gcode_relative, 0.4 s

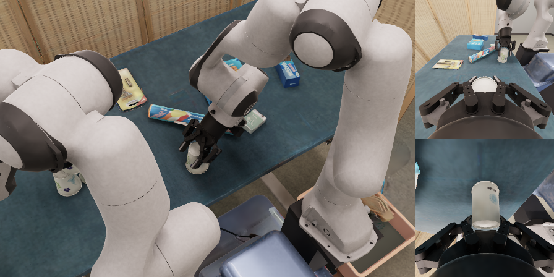R 326 12 65, -3 68 -74, -100 -4 0, 61. L 454 293 155, 3 -85 -52, -100 -3 0, 42. Camera -281 316 1103, 50 -30 -81, -50 -86 1

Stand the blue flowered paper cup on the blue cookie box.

T1 G91 G1 X-0.7 Y-1.9 Z1.8 A0.0 B0.0 C0.0 S39.0
T2 G91 G1 X-1.6 Y-0.8 Z1.0 A0.3 B0.3 C0.1 S85.0
